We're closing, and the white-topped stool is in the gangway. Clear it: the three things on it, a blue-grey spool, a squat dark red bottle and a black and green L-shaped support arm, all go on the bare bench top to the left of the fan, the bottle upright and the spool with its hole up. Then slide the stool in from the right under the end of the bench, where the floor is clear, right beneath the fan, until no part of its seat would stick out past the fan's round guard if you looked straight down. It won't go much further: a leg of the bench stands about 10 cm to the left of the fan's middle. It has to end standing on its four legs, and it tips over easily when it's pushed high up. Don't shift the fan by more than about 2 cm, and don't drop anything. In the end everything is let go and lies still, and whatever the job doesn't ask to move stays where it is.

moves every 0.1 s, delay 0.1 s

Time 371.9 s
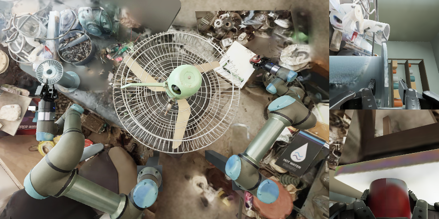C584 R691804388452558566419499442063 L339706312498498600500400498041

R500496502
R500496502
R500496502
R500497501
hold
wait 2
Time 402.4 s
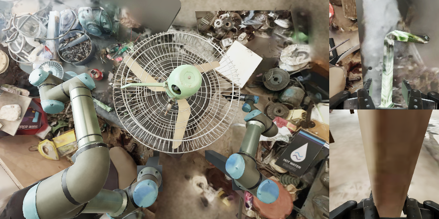C584 R662898335428561533543503590041 L388731286527595485549500587052

R503496503500500501490 L501487497
R503496503 L501483495
R503496503 L500484495
R501497502 L500483494
R501496502 L500484495
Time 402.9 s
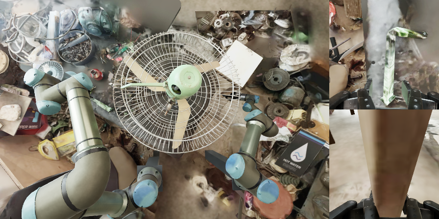C584 R662897335428561532543503590041 L388725284527595485549500587052

R501496502 L501483494
R502496503 L500489497
R502496503 L500489496
R502496502 L500488495
R502496502500501500490 L501485492
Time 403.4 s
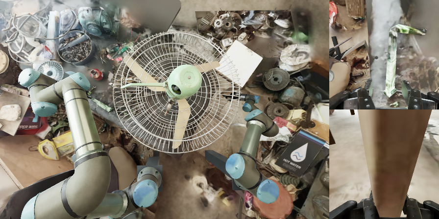C584 R662897335427561532543504590041 L388720282527595485549500587052

R502497502 L502485492
R502497502 L502485492
R502496502 L501485492
R502496501 L501485492
R502496502 L501489494
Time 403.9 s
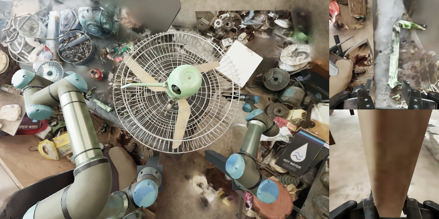C584 R662896334428561532544504590041 L389712278527595485549500587052

R502497502 L501488495
R502497501 L500488494
R502497501 L501485492
R502497500 L501484493
R502497501 L501484493
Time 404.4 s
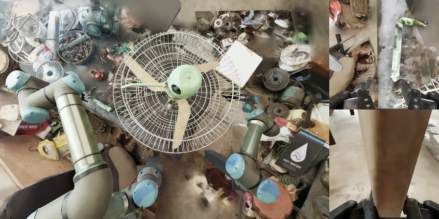C584 R661896334428561532544504590041 L390707275527595485549500587052

R501497500500501500490 L500485493
R501497501 L501485492
R502497501 L501488495
R502497500 L501488495
R501497499 L500487494
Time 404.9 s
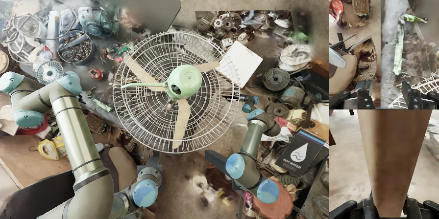C584 R661896333428561533544505590041 L390701272527595485549500587052

R500497498501501500490 L501484492
R500497499 L501486494
R500497497501502500490 L500492497
R500496496 L499497499
R499496494500502500490
